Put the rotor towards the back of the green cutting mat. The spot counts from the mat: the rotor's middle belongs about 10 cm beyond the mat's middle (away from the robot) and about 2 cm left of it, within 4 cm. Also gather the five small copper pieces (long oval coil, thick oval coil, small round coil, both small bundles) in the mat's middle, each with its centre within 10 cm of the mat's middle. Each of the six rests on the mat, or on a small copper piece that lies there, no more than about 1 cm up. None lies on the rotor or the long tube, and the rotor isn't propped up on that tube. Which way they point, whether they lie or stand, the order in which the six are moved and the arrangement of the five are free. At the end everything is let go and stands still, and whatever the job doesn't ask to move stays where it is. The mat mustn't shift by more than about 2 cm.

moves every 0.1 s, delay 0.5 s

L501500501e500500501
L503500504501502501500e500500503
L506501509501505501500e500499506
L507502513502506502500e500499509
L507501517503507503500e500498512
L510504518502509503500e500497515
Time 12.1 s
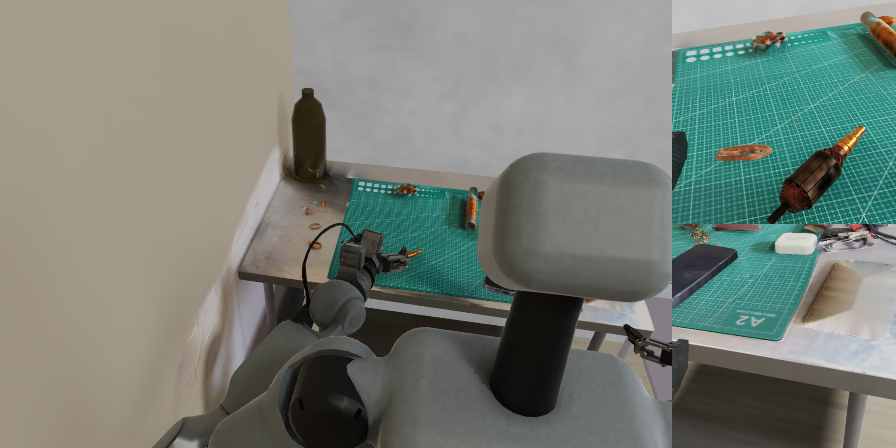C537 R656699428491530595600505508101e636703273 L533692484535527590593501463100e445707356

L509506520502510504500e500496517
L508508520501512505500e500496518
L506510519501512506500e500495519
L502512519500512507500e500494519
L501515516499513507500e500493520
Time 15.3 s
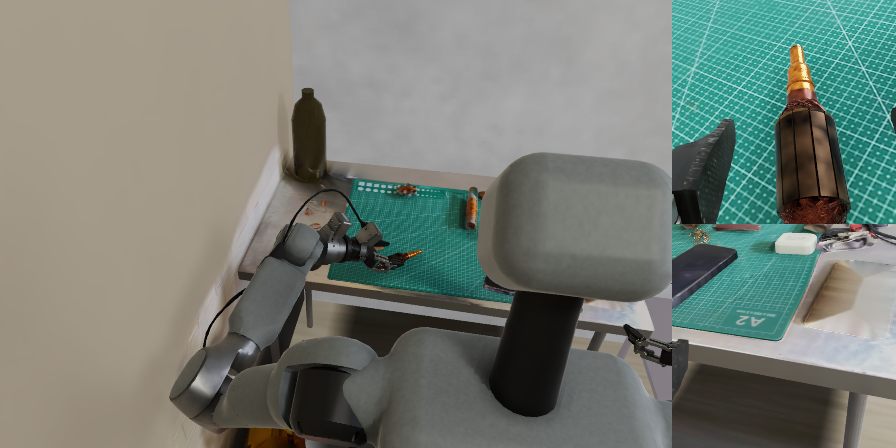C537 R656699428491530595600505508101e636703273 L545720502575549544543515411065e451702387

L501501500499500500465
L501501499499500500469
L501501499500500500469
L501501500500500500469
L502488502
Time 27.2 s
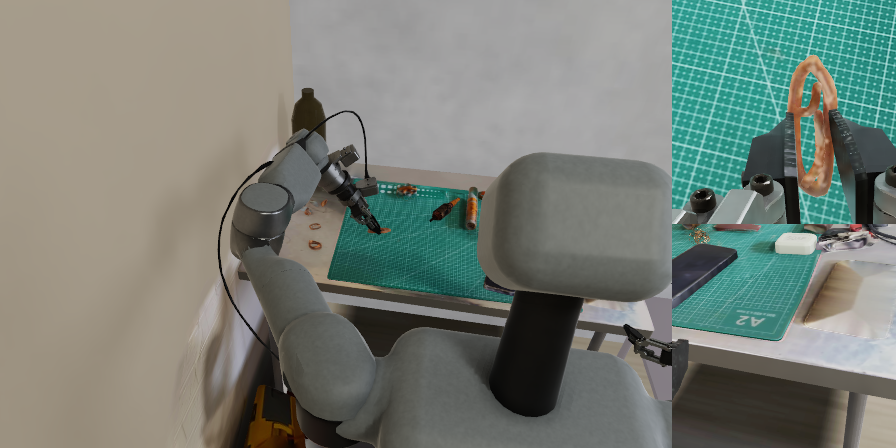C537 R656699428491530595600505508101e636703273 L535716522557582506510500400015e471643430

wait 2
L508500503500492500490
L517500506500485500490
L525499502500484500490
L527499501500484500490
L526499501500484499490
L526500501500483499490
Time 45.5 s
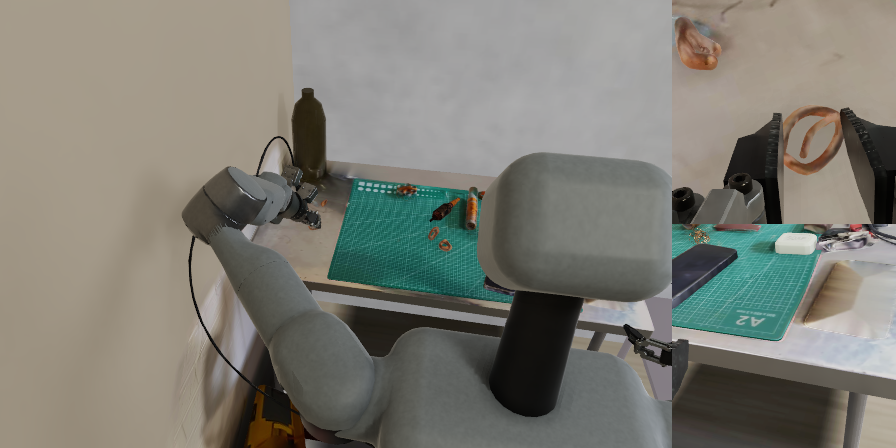C537 R656699428491530595600505508101e636703273 L493727544531577556587501451025e458626422

hold
hold
L512500497
L525499495
L537498493
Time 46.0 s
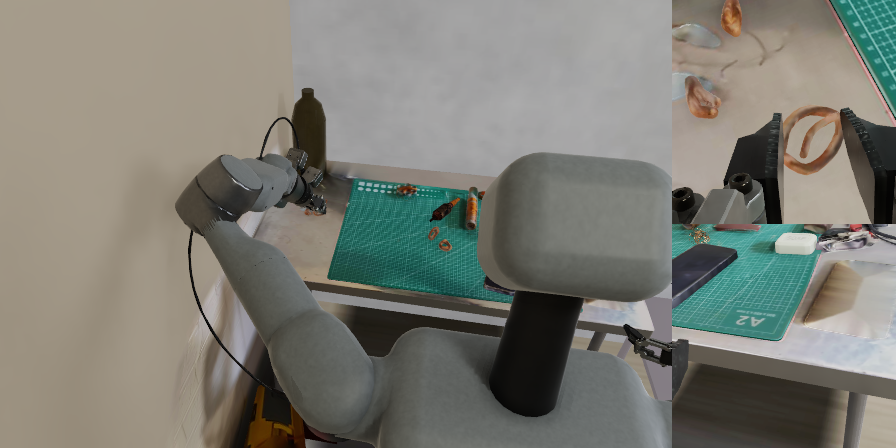C537 R656699428491530595600505508101e636703273 L496717544531576556587501450024e457620420

L540497494500502499490
L540498493
L538498493500502500490
L539498493
L539498494
L539498493500502499490
L539498493
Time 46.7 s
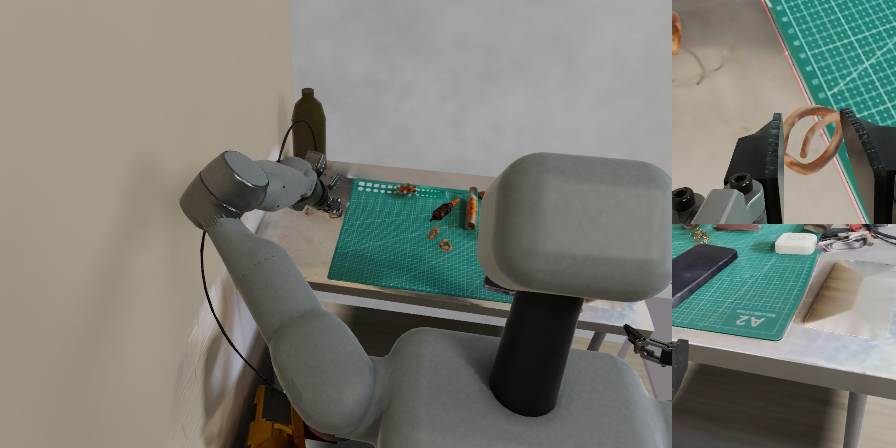C537 R656699428491530595600505508101e636703273 L508717542531577556587501451024e459618420

L538499494500502500490
L539499493
L538499493
L538499493500502499490
L539500493
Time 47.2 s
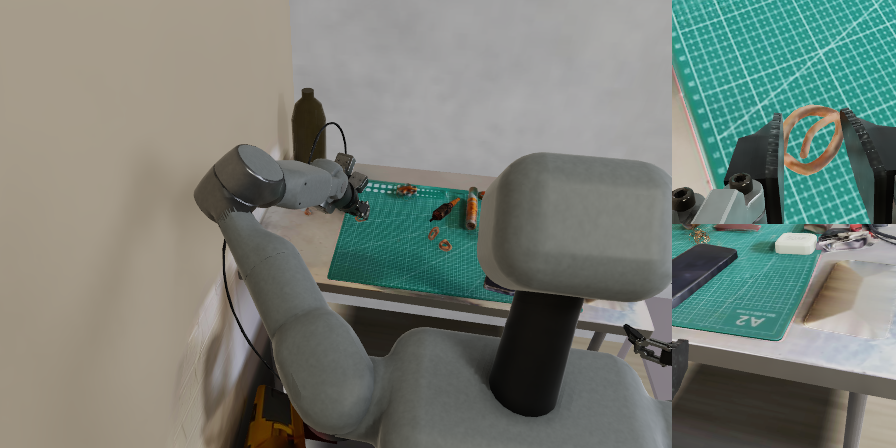C537 R656699428491530595600505508101e636703273 L526717538532577556586501449024e465617423

L537500493e520496507
L538499492500502500490e521496507
L537499493
L537498494
L537500493500502500490
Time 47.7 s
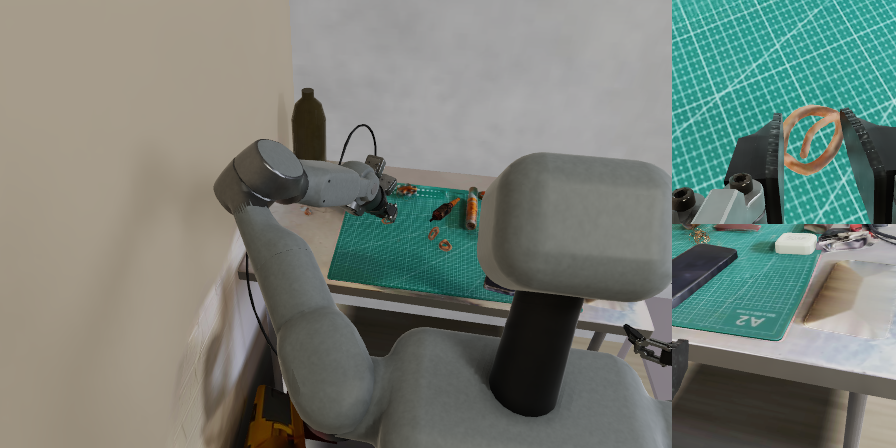C537 R656699428491530595600505508101e636703273 L544716535533577555585501448024e472616426

L537499494
L536498495
L537498495500502499490
L536499494
L535503495
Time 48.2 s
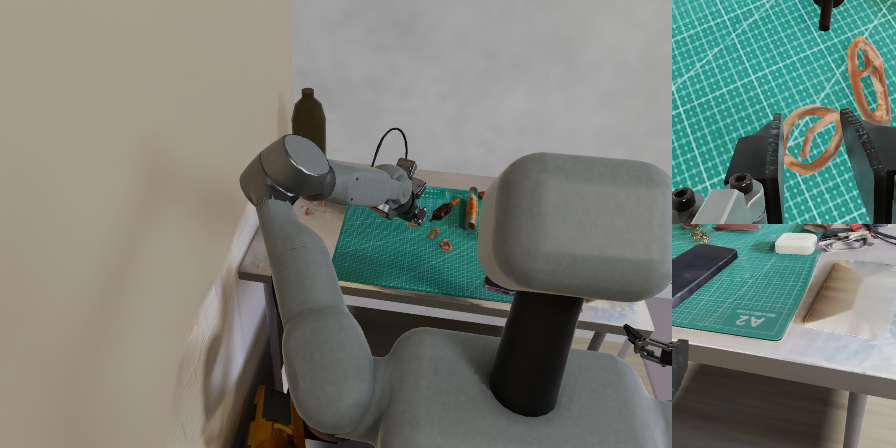C537 R656699428491530595600505508101e636703273 L562717531534577554584501446024e482615429

L536505495
L533512495
L529517496
L519523497e510524507
L512524499e504526506
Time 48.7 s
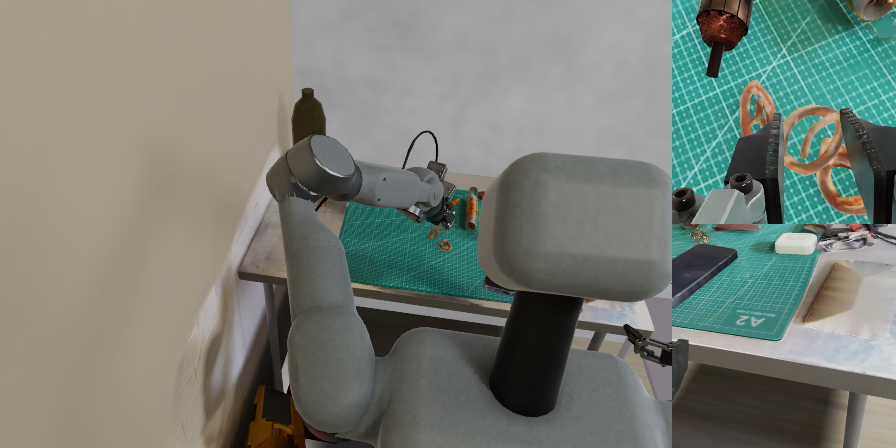C537 R656699428491530595600505508101e636703273 L579717528535577553583501444024e492617432

L505517500
L502507501
L502502501500501500523
L502502500500501500523
L501502499500500500519e498505501
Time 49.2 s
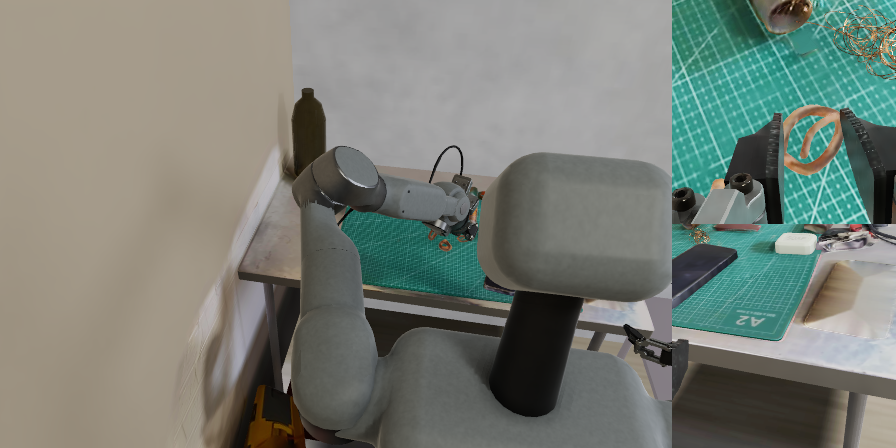C537 R656699428491530595600505508101e636703273 L592725525535577553583501444024e501623434

L501502499500500500505
L501502498
hold
hold
L499492498
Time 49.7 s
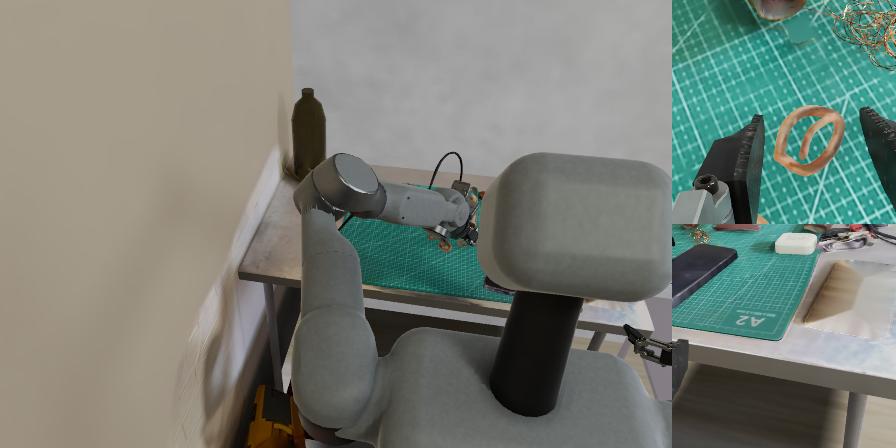C537 R656699428491530595600505508101e636703273 L593728526536577553583501444043e501627435

L498482496
L493469496501500500514
L489460495501500500514
L486463494501500499510
L485467493e475484492
L490482496
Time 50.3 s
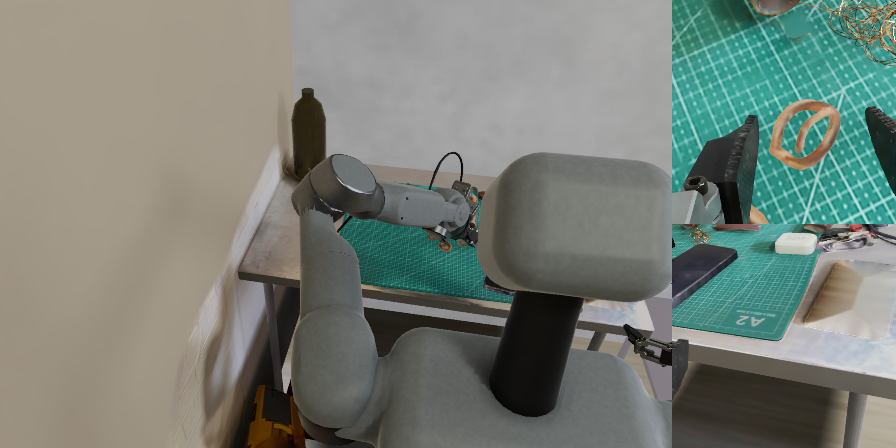C537 R656699428491530595600505508101e636703273 L593727524536577553582500443045e499627435

L499491500
L502496500
L501496501
L501496501
L501497502
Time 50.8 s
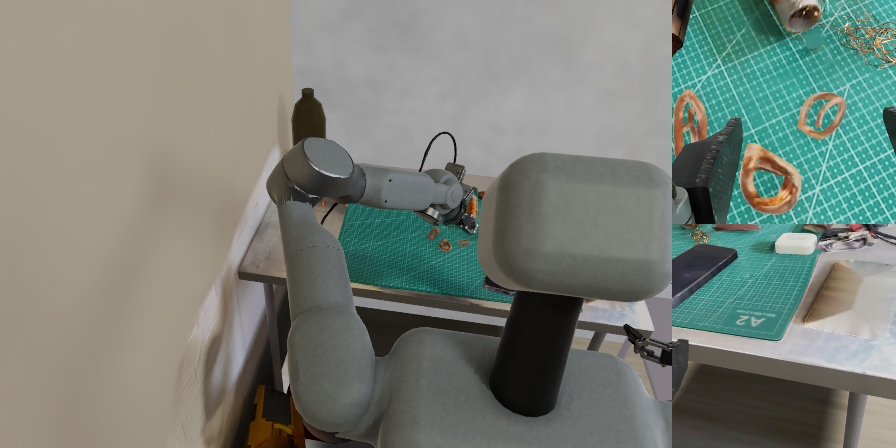C537 R656699428491530595600505508101e636703273 L586713521536577553582500443059e490618432

L500498501
hold
hold
hold
hold
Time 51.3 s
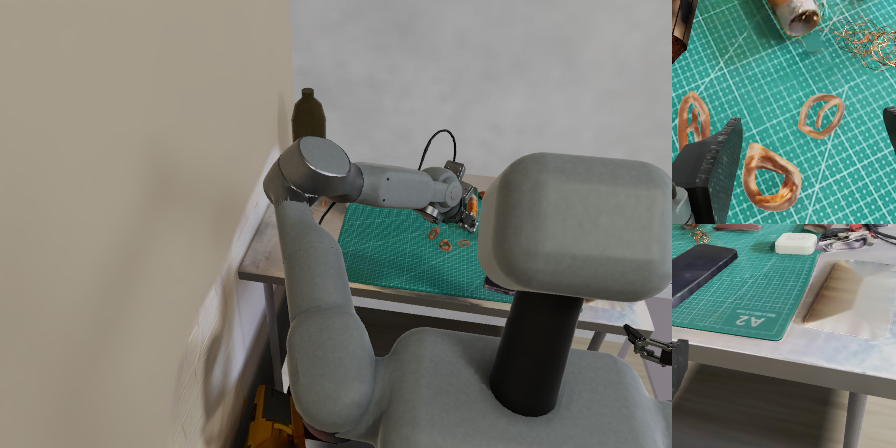C537 R656699428491530595600505508101e636703273 L586712521536577553582500443059e488618432

L482501514500496500500e496502500
L432506546499486500500e482508498
L364515578499473499500e465516496
L395513556500480500500e474512496
L374515549500478501500e471514494
L339516547499473500500e464518491
L365513535500478501500e471514492
L391510517500483501500e478511493
L426506509500488500500e486508495
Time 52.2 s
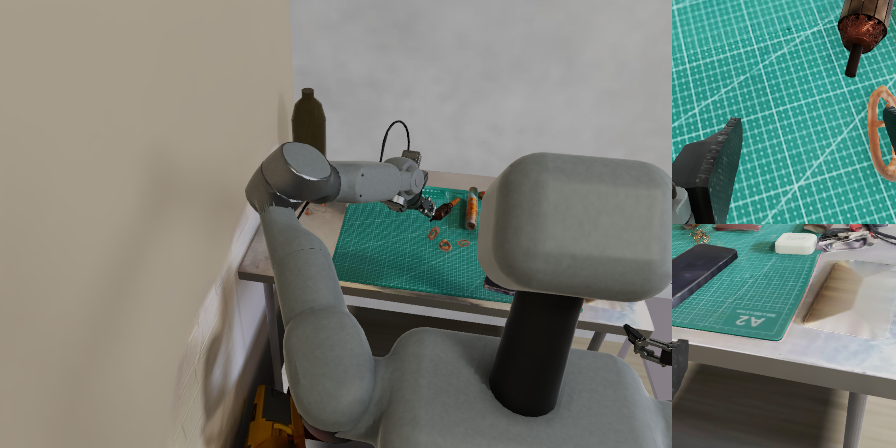C537 R656699428491530595600505508101e636703273 L554714540524577560593500463059e481621430

L439505506500490502500e489506496
L486503501
L505501500
hold
hold
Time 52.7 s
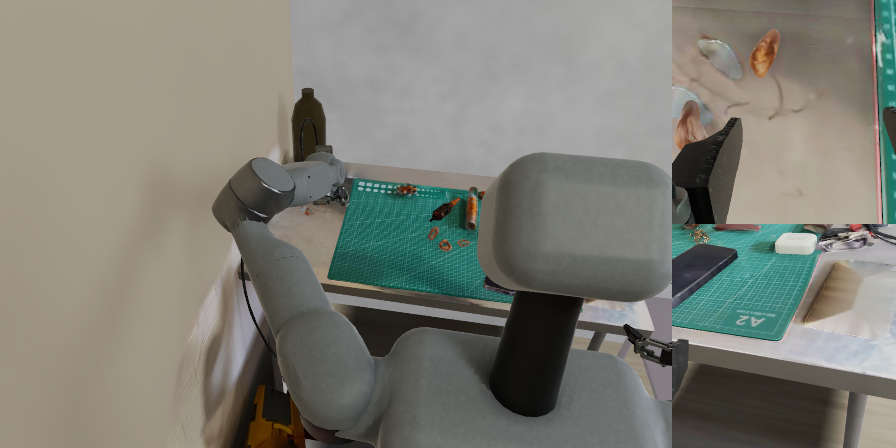C537 R656699428491530595600505508101e636703273 L496719557503577564600500496059e468627427

hold
L500510503500500499487
L500519507500500500487
L499522507500500500491
L500518507
L498511505500500500491
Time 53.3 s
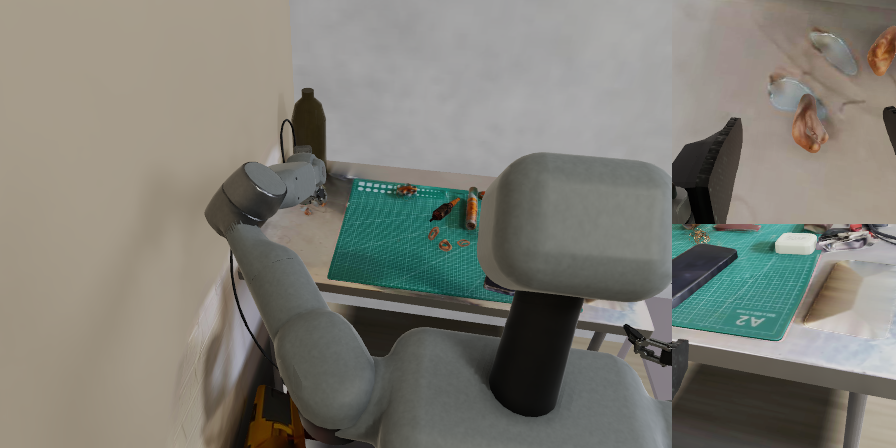C537 R656699428491530595600505508101e636703273 L486720558498577564600501501059e466628427

L499507502500500500491
L499503501501500500460
L500502500500500501460
L500503498499500501472
L500502499500500500490
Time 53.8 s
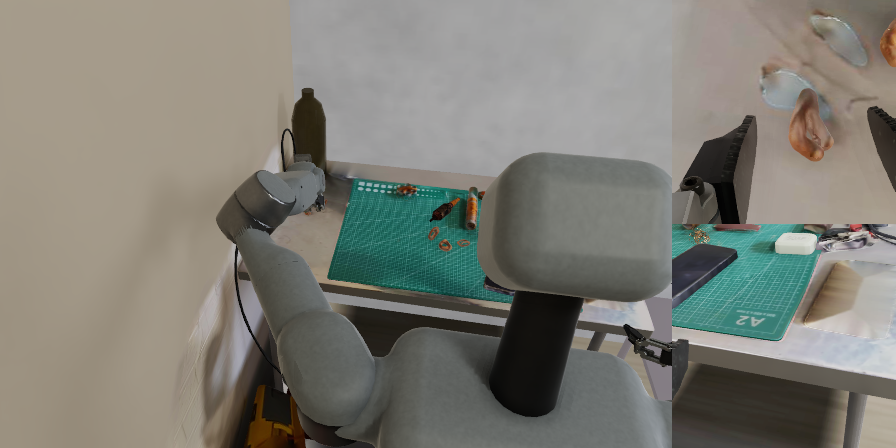C537 R656699428491530595600505508101e636703273 L486728561499577564600500501046e469634429

L500502499500500500490
L500502498500500500490
L502491498
L505479497
L509466499
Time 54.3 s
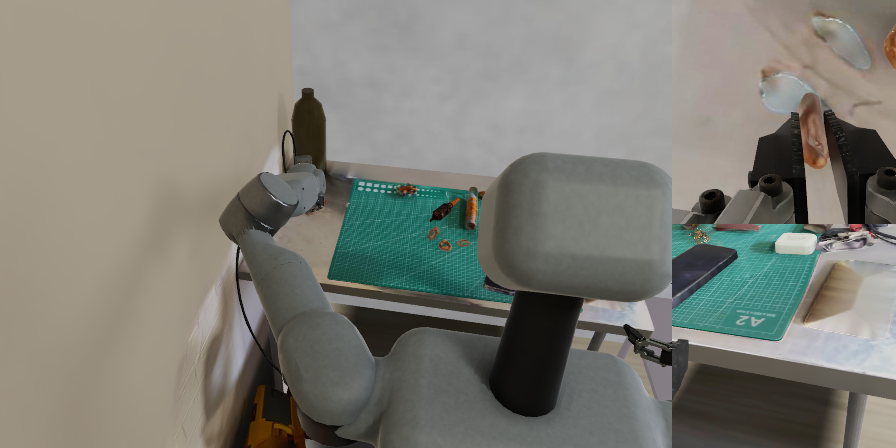C537 R656699428491530595600505508101e636703273 L486729562499577564600500501010e470634429

L510461500
L508475500e502482497
L503490501e503491500
hold
L501498501
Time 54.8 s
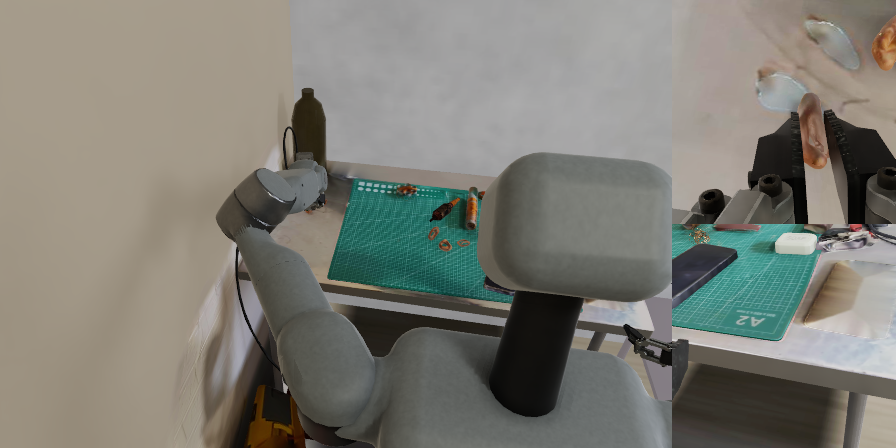C537 R656699428491530595600505508101e636703273 L487724560498577564600501501011e469632429

L501498501
L501498501
L501498501
L501498501
hold
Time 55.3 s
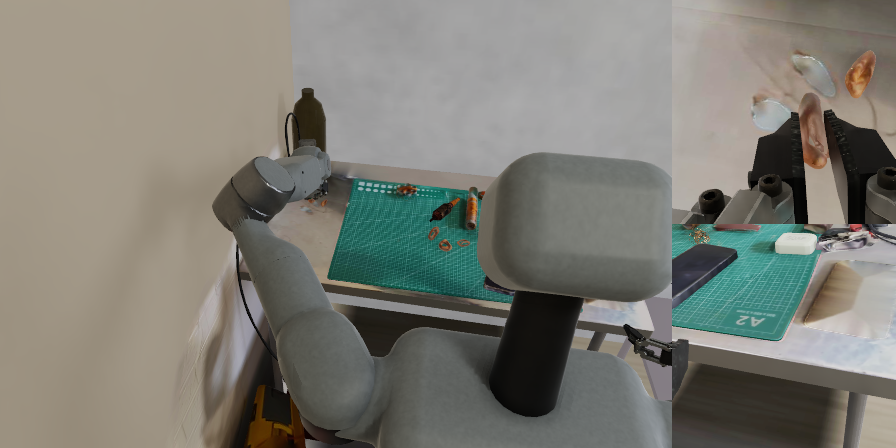C537 R656699428491530595600505508101e636703273 L489717560499577564600500502011e469626428

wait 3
L513500498500503500490
L526500495500505500490
L534501493499506500490
L534500492499506500490
L534500492500506500490
L534500493500506500490
L534501492500506500490
L534499493500506500490
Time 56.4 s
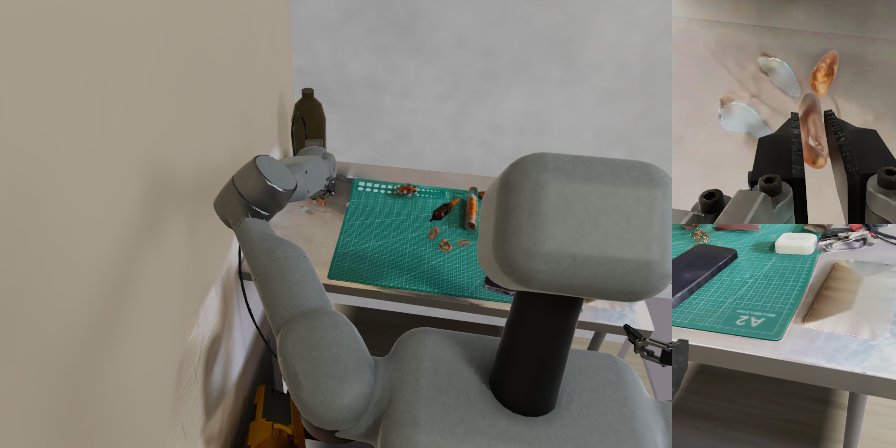C537 R656699428491530595600505508101e636703273 L496716559502577564600500497011e470625428

L534500492500506500490e512492503
L535499492500506500490e513492503
L533500492500506501490
L532501493500506500490
L534501492500506500490
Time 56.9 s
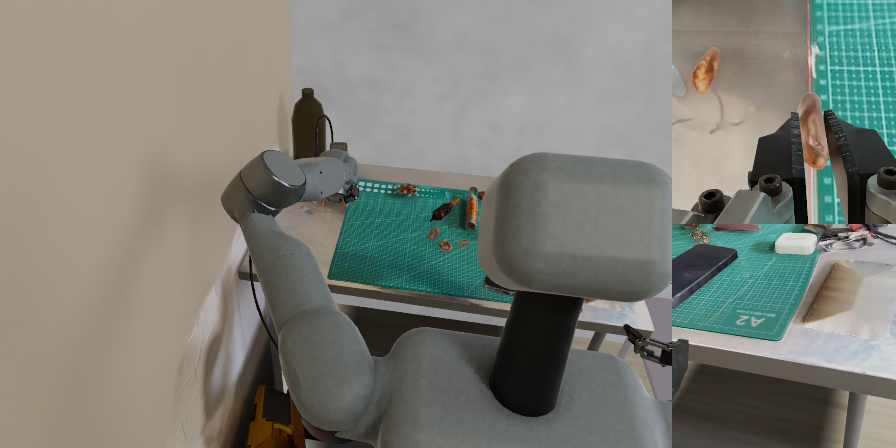C537 R656699428491530595600505508101e636703273 L513717555509577564599501486011e473623429

L534500492500506500490
L535500492499506500490
L534499493500506500490
L533499494500506500490
L533500493500506499490
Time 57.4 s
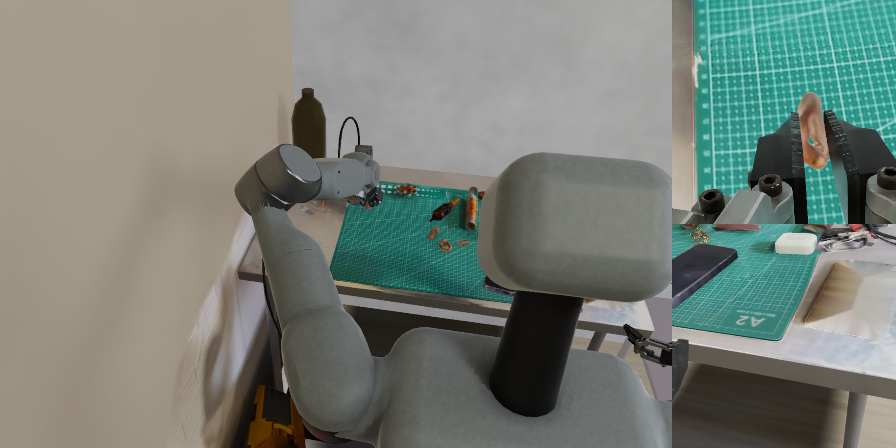C537 R656699428491530595600505508101e636703273 L531716551515577563597501475011e479620430

L533501493500506500490
L532501493500505500490
L534501493499506500490
L533500494499506500490
L532500495500505500490
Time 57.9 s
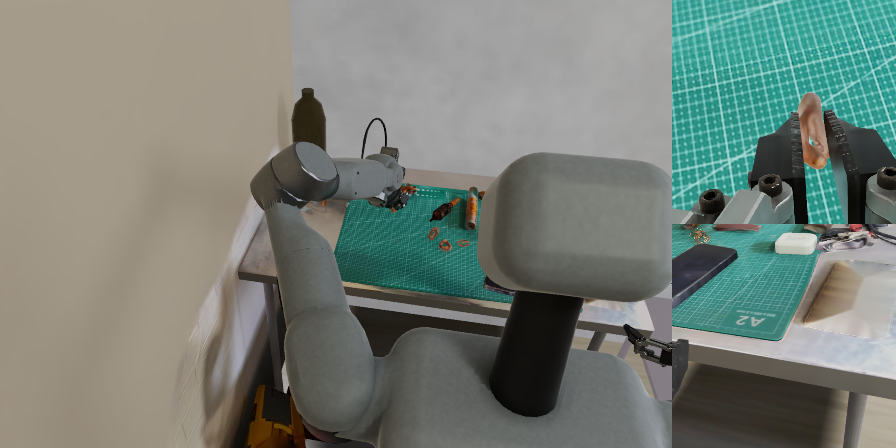C537 R656699428491530595600505508101e636703273 L548716547522577560593501464011e485620431

L532501494500505500490
L532501493500506500490
L532501494500506500490
L532504494500505500490
L532506494500504500490
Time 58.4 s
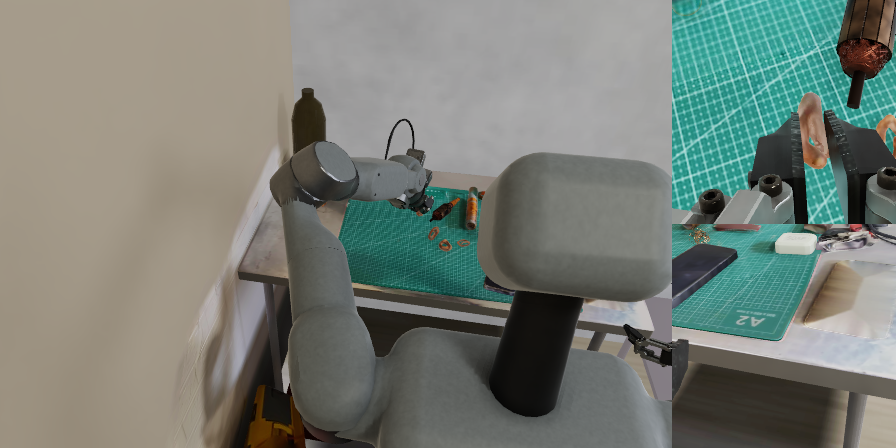C537 R656699428491530595600505508101e636703273 L566716543529577557589501454011e493620433

L528514495
L525519496500502500490
L516524497
L508525499e503524504
L501517501e497520503
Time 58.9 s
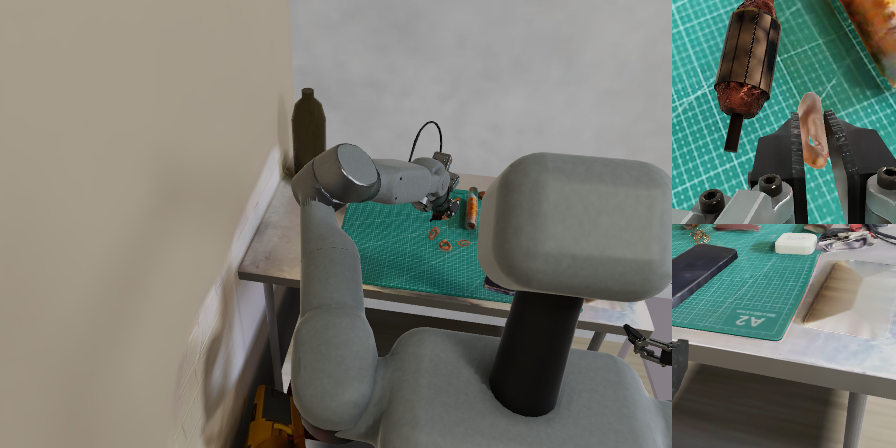C537 R656699428491530595600505508101e636703273 L583717539534577554584501445011e501622434

L499510500
L497502503500499499522
L496502502500499500522
L496502502500499500518
L497502501499499500505
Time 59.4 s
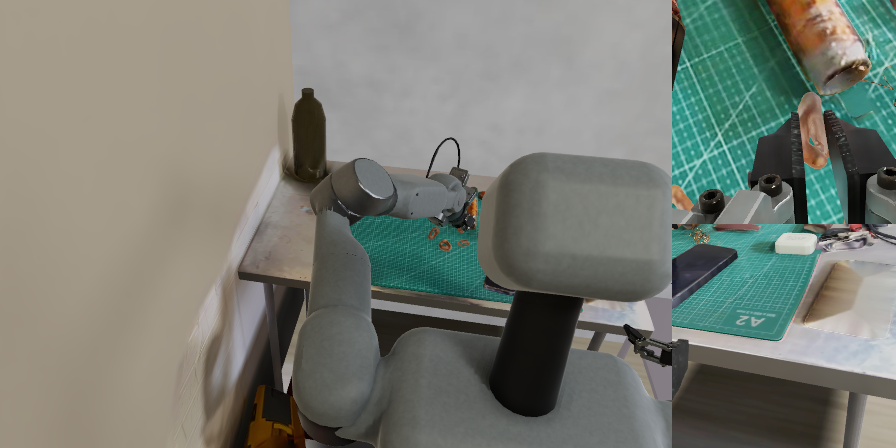C537 R656699428491530595600505508101e636703273 L593727536536577553582502442010e508629436

L497502500
L497502500
L498502500
L497493499
L496483497
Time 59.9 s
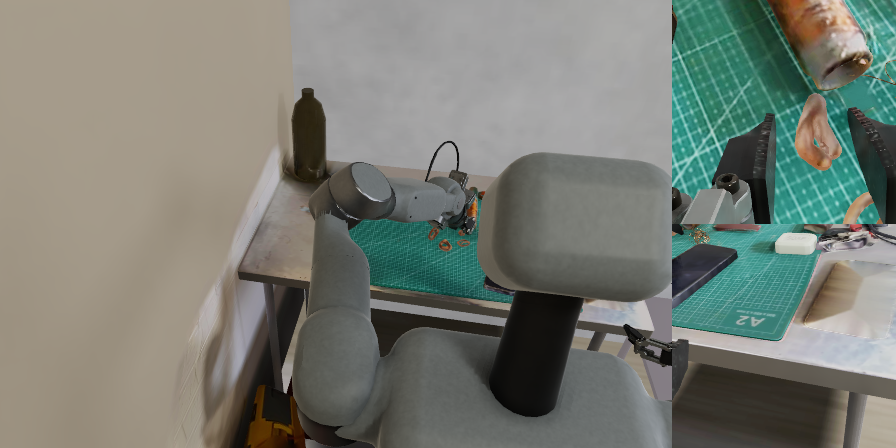C537 R656699428491530595600505508101e636703273 L593728537536576553582501443031e507632436

L493470495501500500528
L491462493501500500528
L487465491500500500519
L486469490500501499505e475480493
L492483494e483490496
L499493498
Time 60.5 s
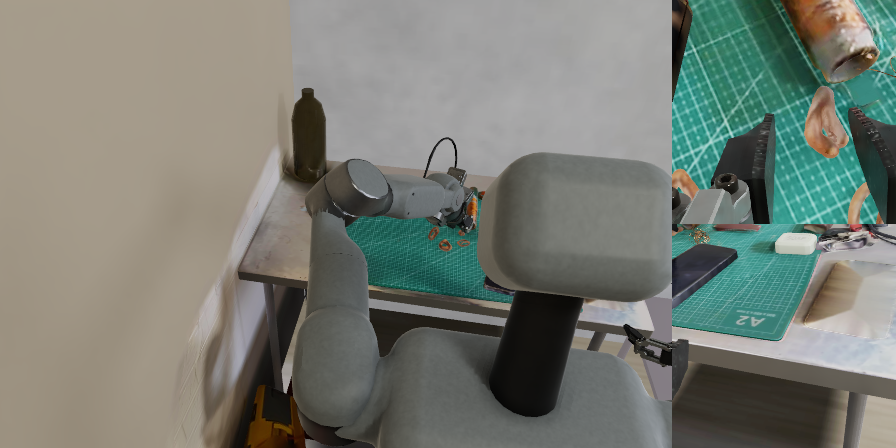C537 R656699428491530595600505508101e636703273 L591724536535577553583501444035e505629435

L503498498
L502498499
L502498499
L502498499
L501498500
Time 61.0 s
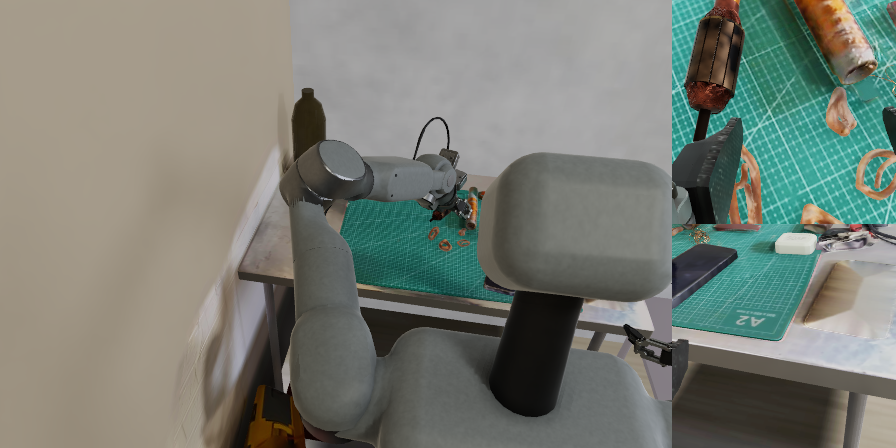C537 R656699428491530595600505508101e636703273 L585712533536577553583500444059e496620433

hold
hold
hold
hold
L480501516501497498500e492505500
L423506554504488495500e470517500
